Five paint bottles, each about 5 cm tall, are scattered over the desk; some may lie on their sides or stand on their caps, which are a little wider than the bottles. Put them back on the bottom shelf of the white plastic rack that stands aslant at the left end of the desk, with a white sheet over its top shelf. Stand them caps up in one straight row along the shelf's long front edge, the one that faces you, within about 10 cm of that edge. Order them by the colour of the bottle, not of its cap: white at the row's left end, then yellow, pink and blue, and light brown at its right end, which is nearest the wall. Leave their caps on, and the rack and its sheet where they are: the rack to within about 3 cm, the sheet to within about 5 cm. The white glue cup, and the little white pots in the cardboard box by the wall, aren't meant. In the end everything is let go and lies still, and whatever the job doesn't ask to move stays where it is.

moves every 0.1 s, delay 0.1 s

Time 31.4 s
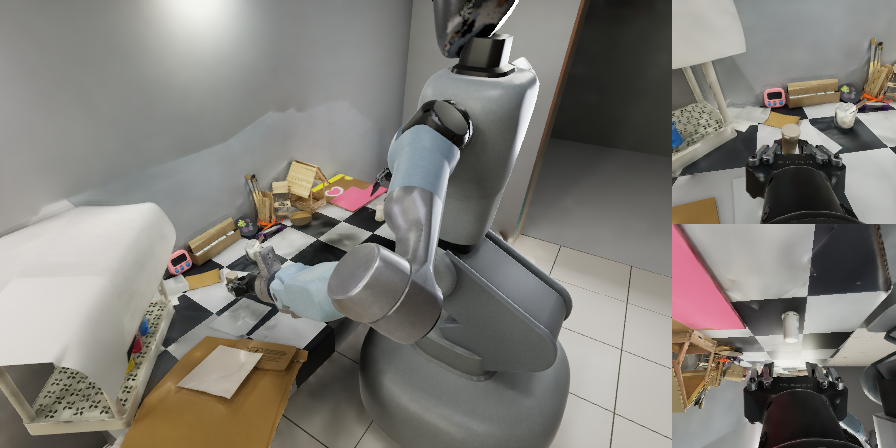C533 R539662554441548435574500433056e650569584 L427670445428548550559505581027e521586344

R525513523501505499500 L456487457501469500490
R519515517501505499500 L451484461502472501490
R508512506501503499500 L444489468502477500490
R501510500 L440493476503481498490
R498504498 L442498485503487499490e479533526
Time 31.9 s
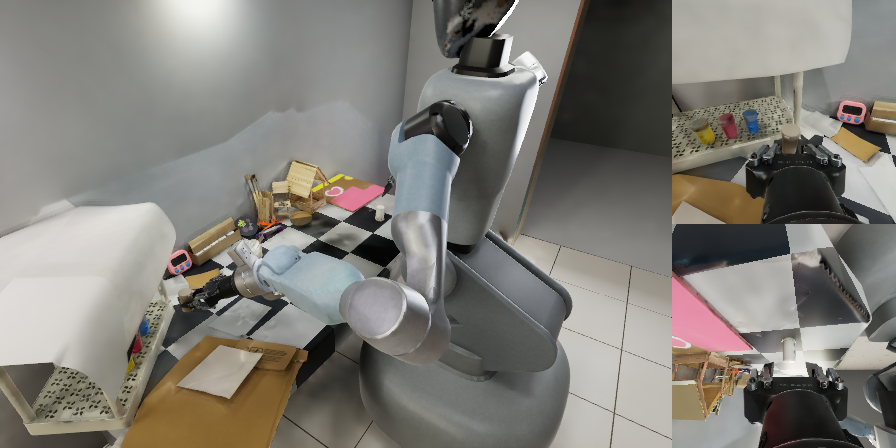C533 R546667561438550440569500428056e653565582 L405666427414549515519503598027e525602349

R499502497 L448502494502493500490e479528525
L465507498501497499490
L476504500
L490504501
L496501500
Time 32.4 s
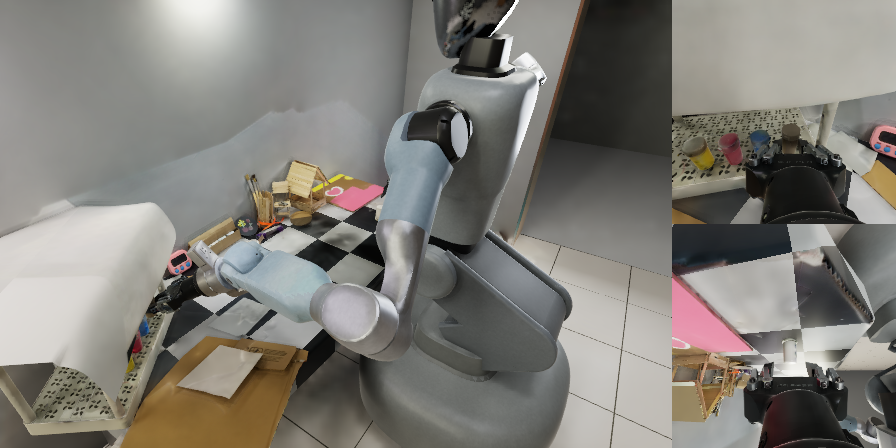C533 R546668561438550440569500428056e653566583 L387667424414550508509501600027e517611358

hold
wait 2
R495504494 L499504501
R489508489 L499507501
R484511483 L499507501
R482512483 L498505501
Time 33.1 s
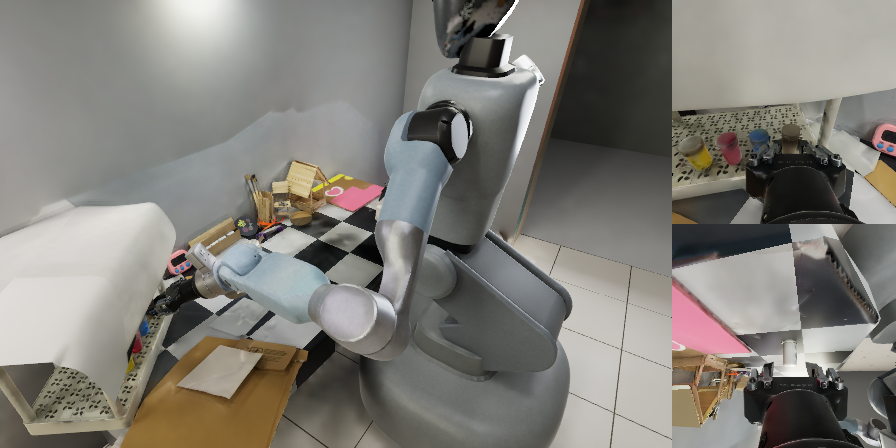C533 R542671557438550440569500428056e651569583 L386669424414550508509501600027e516612359

R486510486499500501490 L499503501501499500517
R491506490499500501490 L501502500500499500517
R497504496500500500461 L501502499500500500514
R498502499500500500466 L500500500500500500505
R499501500500500500477 L504499499
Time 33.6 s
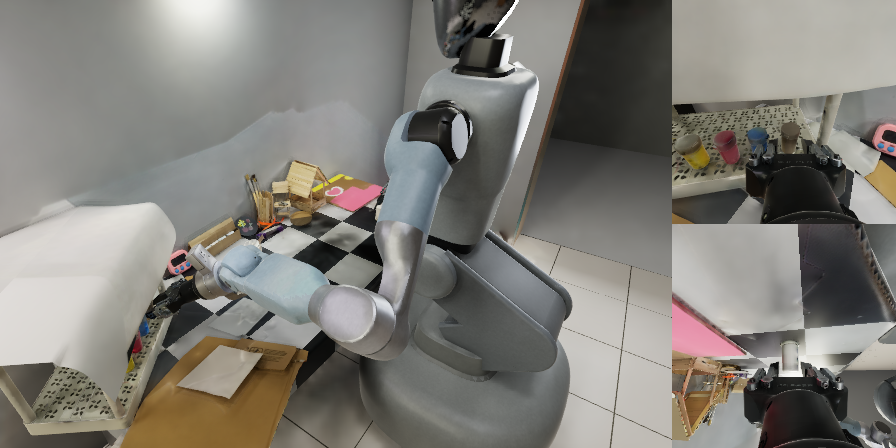C533 R538674552437550440569500428028e648573584 L386670425414550508509500600043e517613359

R500500500500500500487 L507498498
R500493501500500499487 L517495499
R500485501500500499487 L524492499
R490474496494504498490 L533488506502504500500
R482468490489507495490 L538484511504507500500
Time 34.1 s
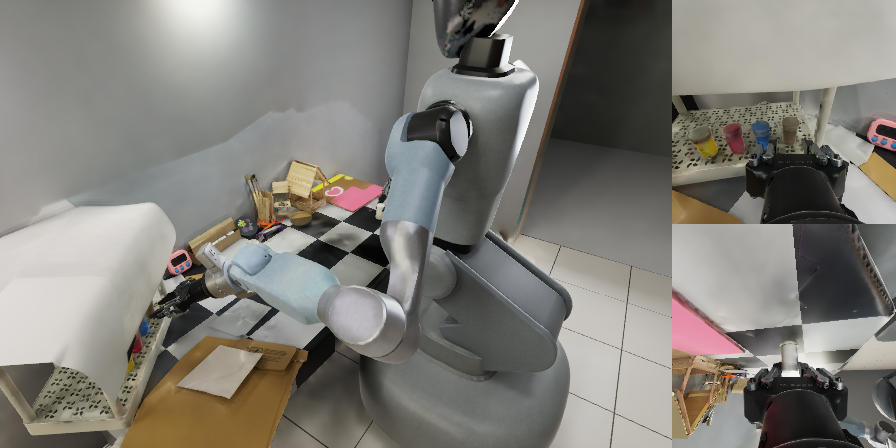C533 R538671552438550440568497427028e649572584 L393668424414550508509500600043e521610356

R473473480481510492490 L538482519505511499512
R466478475474513489490 L537482525506514499512e525482484
R464484470471512487490 L534480528507515500509e525484486
R465485472471511487490e486530501 L534483527507515499500
R465486476471511487490e486532499 L533481527507515499500
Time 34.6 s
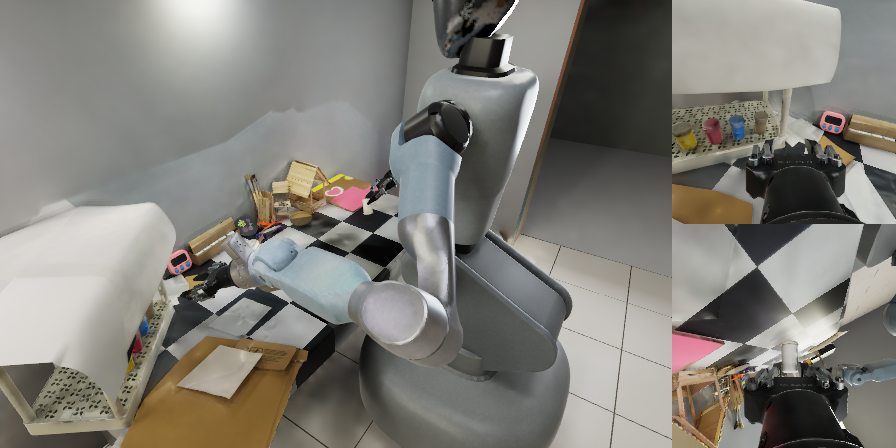C533 R523660540434537435547452426028e645577586 L411659436419549532531489594055e532601347

R465487478470511486490 L534481526507514499500
R465488478471510485490 L534481526507514499500
R465488478471510484490 L534482526507514499500
R465487478470509484490 L534481526507514499500e516493496
R465487478470508484490 L534481526507514499500e515495497
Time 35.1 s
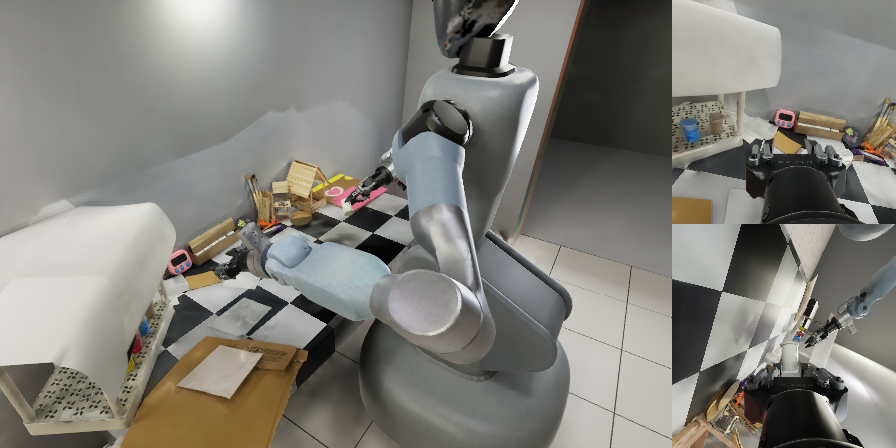C533 R505654527429520433513410459028e636592585 L428650451432544558554477581055e539593343

R465488479470508485490 L534481525506514499500
R465488479470508485490 L534481525506515499500
R466490479470507484490 L534480525507515499500
R466489479470506485490 L534480524507514499500
R466489478470505485490e479528487 L535480523506514500500
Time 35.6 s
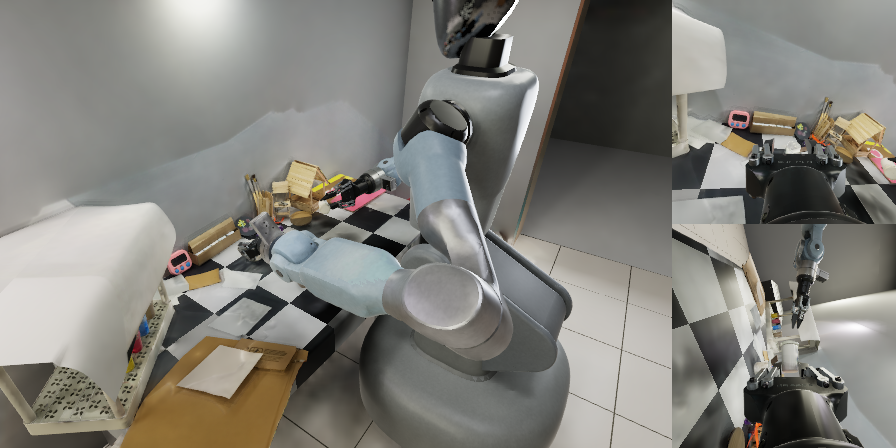C533 R487647515423505436481403515028e625606582 L446640464451537579573466560055e543590342

R467490478470505484490e480528486 L536479523506515500500
R466488479469505484490 L533481523506514499500e497501500
R466488480470505484490 L529484522506512499500e495504501
R468488478470504484490 L520488522505509500500
R470488475470504484490 L513493521503506500500
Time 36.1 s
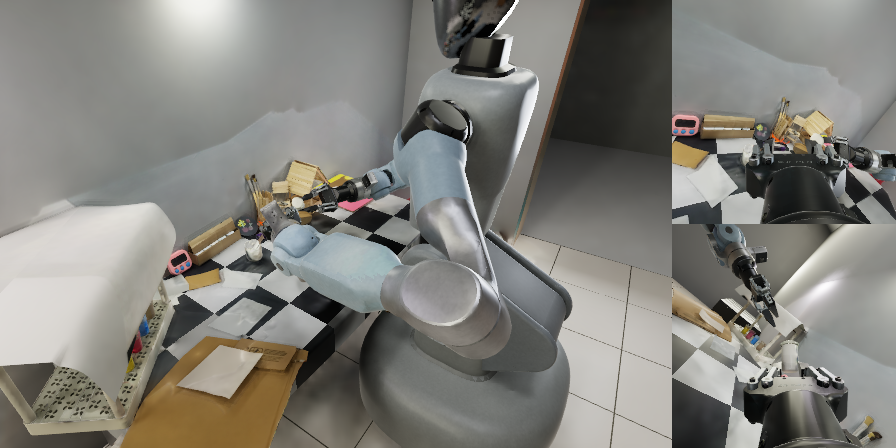C533 R470641503418495443458437566028e614618575 L462632476472528592584460538055e542589341

R476489475473503485490e486524478 L506497516502504500500
R483488475477501488490e490522478 L502500511
R489489485484502492490 L500501505
R493493491490501495490
R496496498495501498490
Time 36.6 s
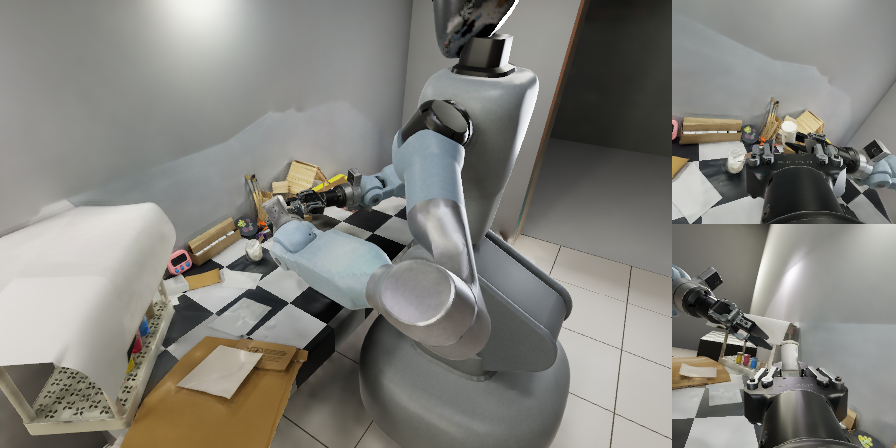C533 R461637491414493449451478585028e608627566 L464631482477526594585459532055e536590342

R498498501
R498500503
R498500503
R498500503
R498499503
R499500502
hold
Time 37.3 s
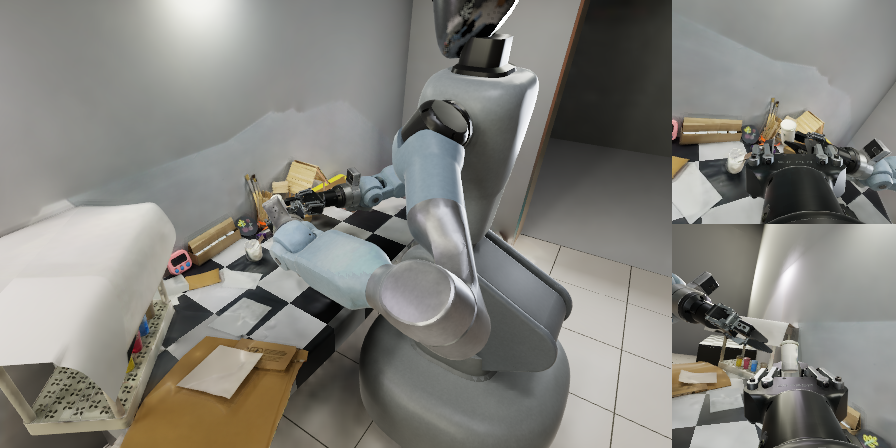C533 R460636491414492450452481585028e607628566 L464631482477526594585459533055e536590342

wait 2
L498502509
L496504517501500499500
L496506523
L495508525500500499500
L496505520500501499491
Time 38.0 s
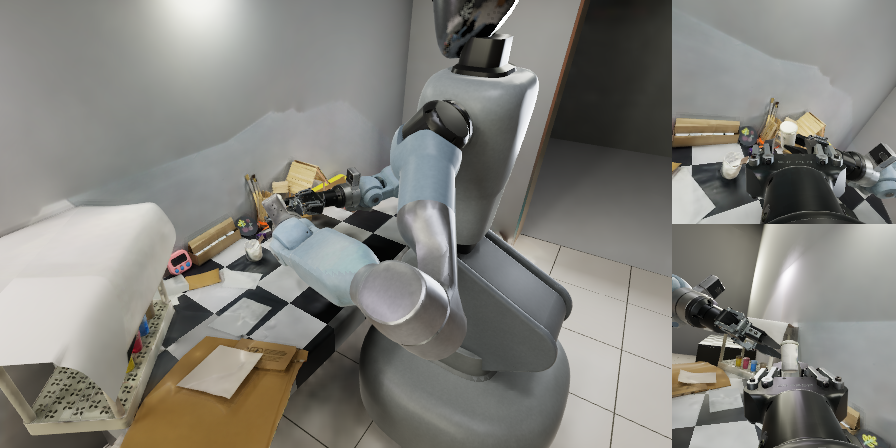C533 R460636491414492450452481586028e607628566 L462633489477525594585458533055e529592344

L497503514500501499491
L497503507500500500461
L499502503500500500465
L499502501500500500476
L502500501500500500486
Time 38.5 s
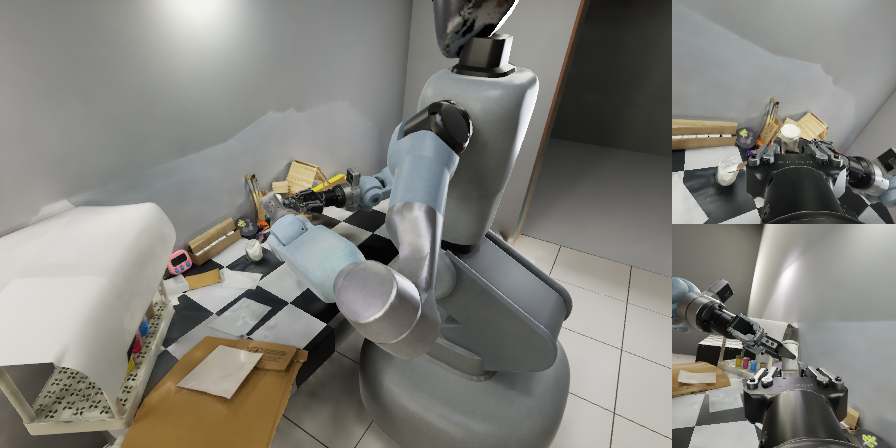C533 R460636491414492450452481586028e607628566 L460634494477525594585458532029e522594346

R500500500500500500517 L502500501500500500486
R501500500500500500517 L503500501500501500486
R504500501500500500514 L496497496
R507500503 L488495491
R516501509 L474498476498495501490
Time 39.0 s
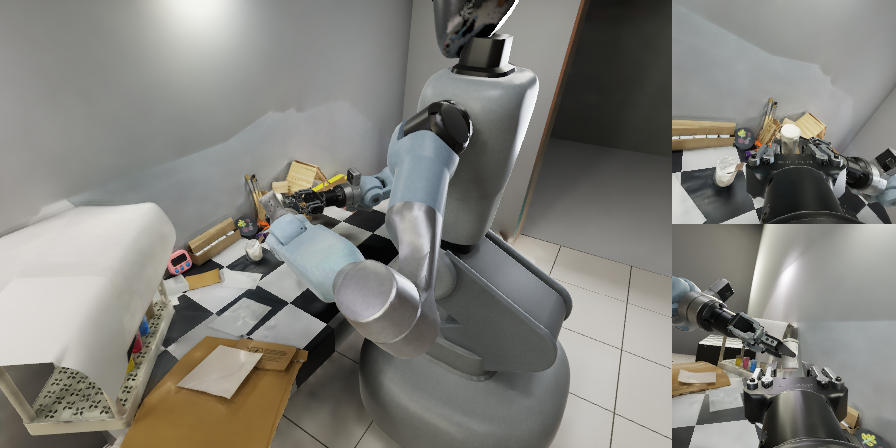C533 R461636492414493450452481586044e609628566 L460633493478525594585457531029e523594346

R523501513 L465501463496491501490
R529503516 L464510451494485502490
R532501517 L467517444492482503490e548505494
R529501515 L474521442491481502490e551505496
R524501512e525491501 L475519442491480502490
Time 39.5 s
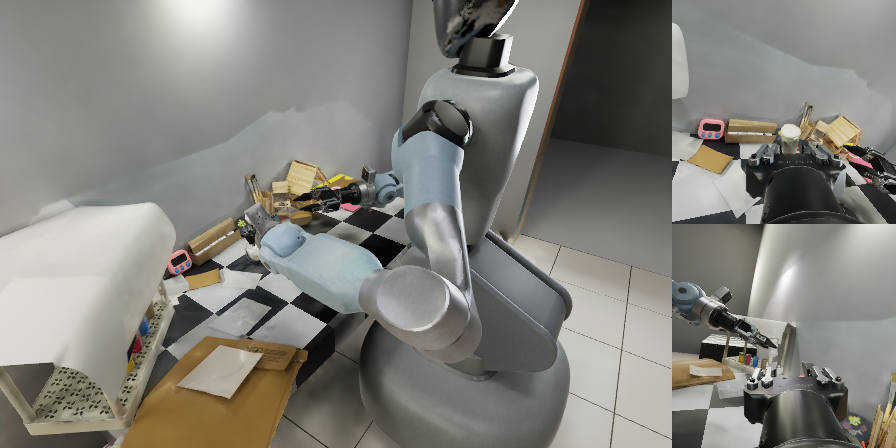C533 R473638499414493450452481586044e620622570 L444637471457533584577465553029e537593343

R516499507e517496498 L477518441491480501490
R510500505 L478517440491481501490
R505498501 L477516440491480502490
R502499500 L478516440491480502490e529508507
L480517440491480502490e527511509
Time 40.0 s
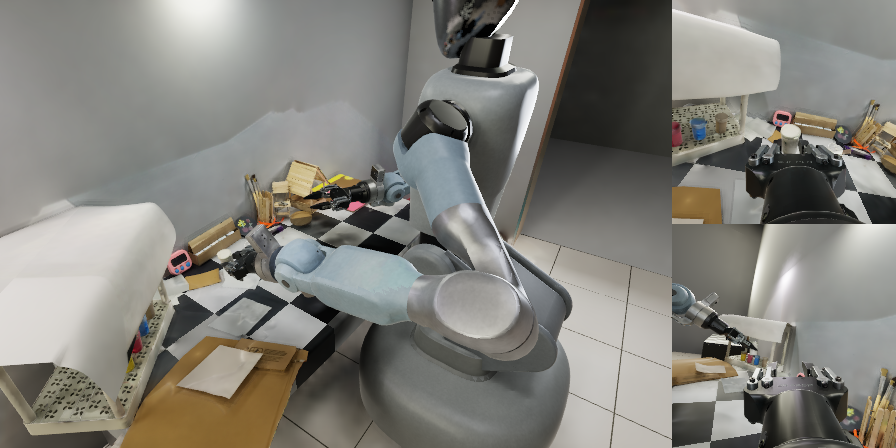C533 R479638502414493450452482586044e627620571 L432647440430543556552478582029e555594344

L480517439491480503490
L482518440492480503490
L485520439493479502490
L485519438493478502490
L483517438493478503490e508527517
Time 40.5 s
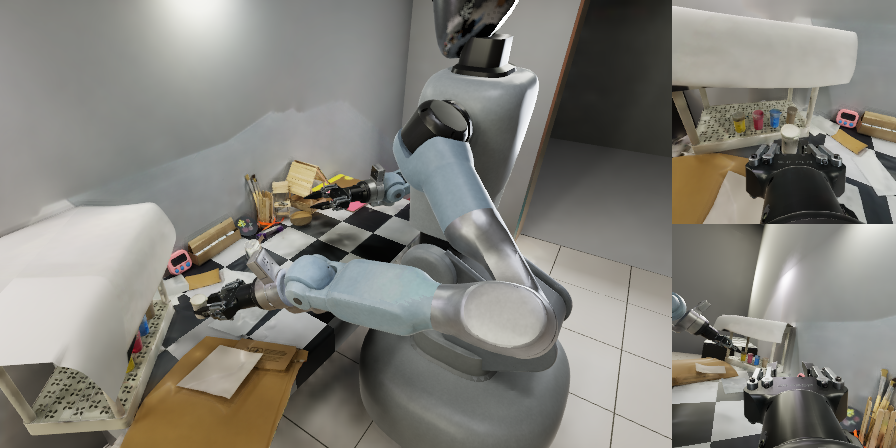C533 R479638502414493450452481586044e627620571 L423657405412546515515495599029e563602350

L476514441495479502490e498533519
L471513443496478500490
L458510453498480499490
L448512465501484497490
L446511476502490497490
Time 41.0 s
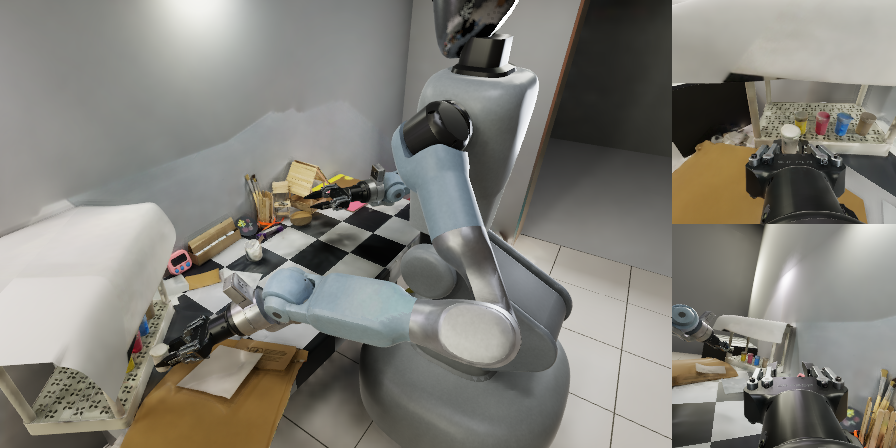C533 R479638502414492450452481586044e627620571 L409663381413547483482501598029e557615357

L452512483502494497490
L468511488501497498490e470511510
L479507492e482507507
L491505496
L497501498
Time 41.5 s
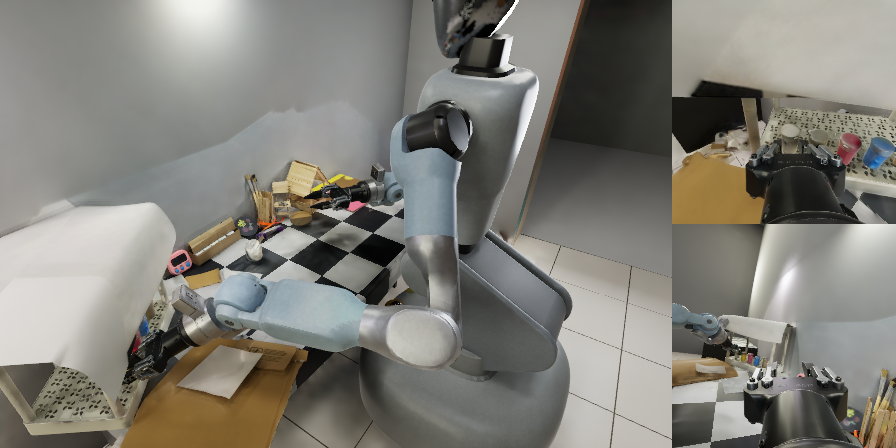C533 R479638502414492450452481586044e627620571 L391668374416550478475500597029e540622361

hold
hold
L499503499
L499506498
L500506498
L500504499
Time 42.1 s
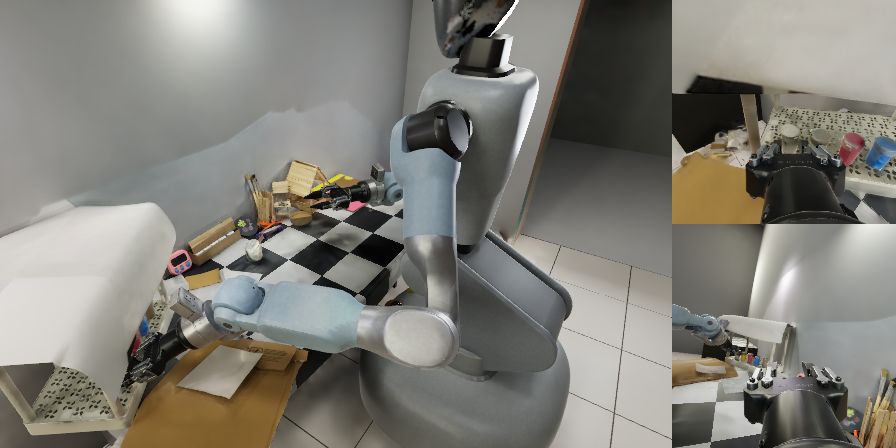C533 R479638502414492450452481586044e627620571 L391669374416550478475500597029e539622361

L500502500500500500516
L500501500500499500516
L500501499500499500513
hold
L507499501
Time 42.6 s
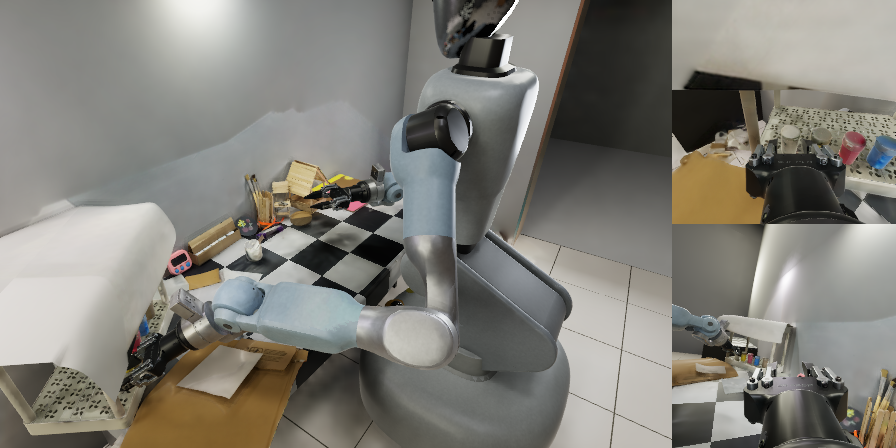C533 R479638502414492450452481586044e627620571 L391670374416550478474500597043e540622362

L514496503
L531490507
L545486511
L548485514
L545484513
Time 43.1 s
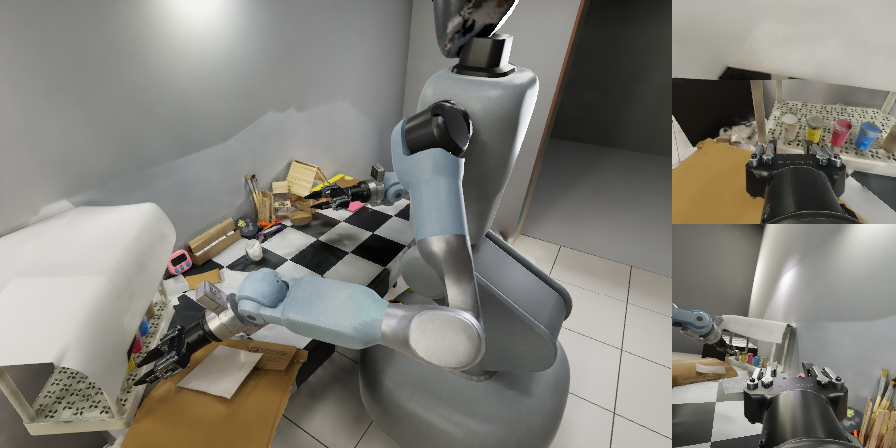C533 R479638502414492450452481586044e627620571 L407666378416550477474500596043e551621361

L532488509
L520492505
L508495501
L503498500
hold
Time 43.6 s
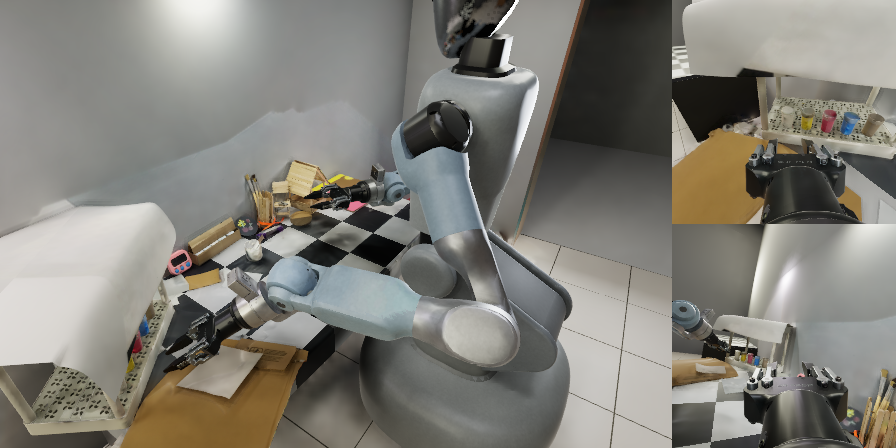C533 R479638502414492450452481586044e627620571 L416662381416550478474500597043e561618360

hold
hold
hold
hold
hold
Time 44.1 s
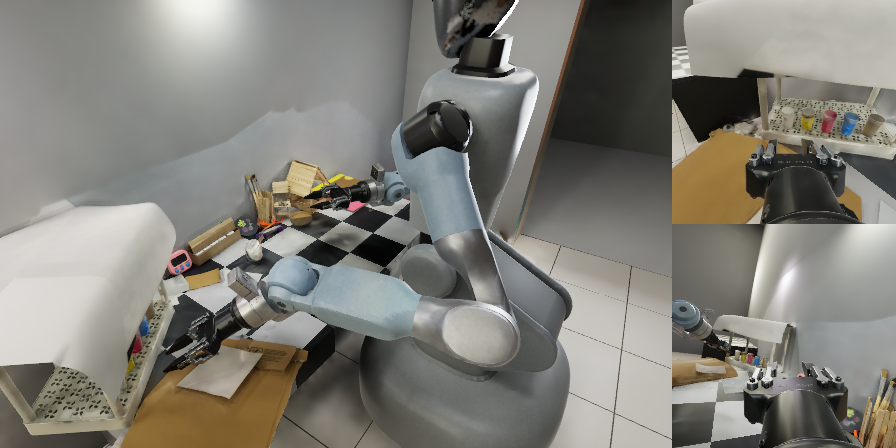C533 R479638502414492450452481586044e627620571 L416662381416550477474500597043e561618360

hold
hold
hold
hold
hold
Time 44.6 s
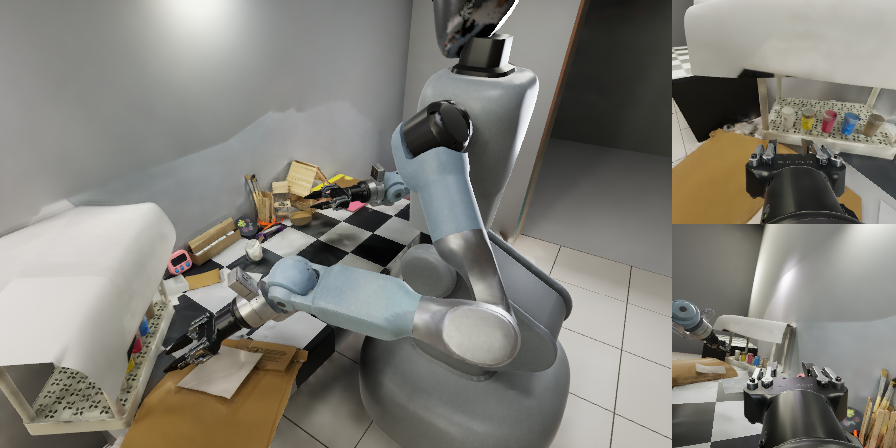C533 R479638502414492450452481586044e627620571 L416662381416550477474500597043e561618360

hold
hold
hold
hold
hold
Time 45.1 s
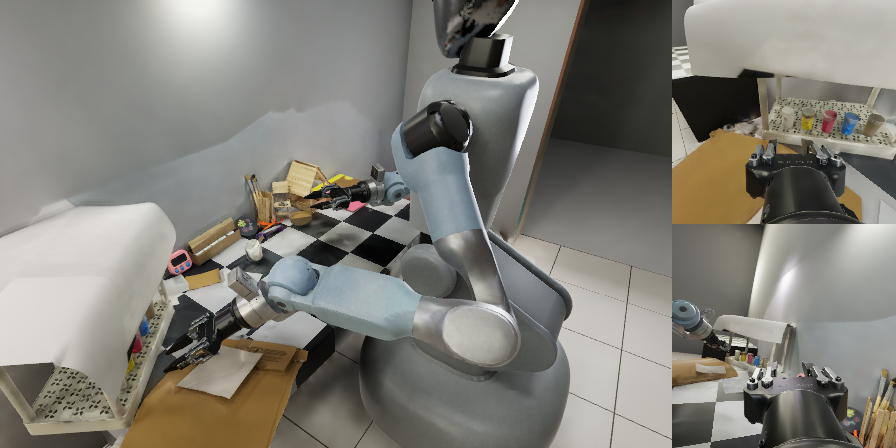C533 R479638502414492450452481586044e627620571 L416662381416550477474500597043e561618360

done
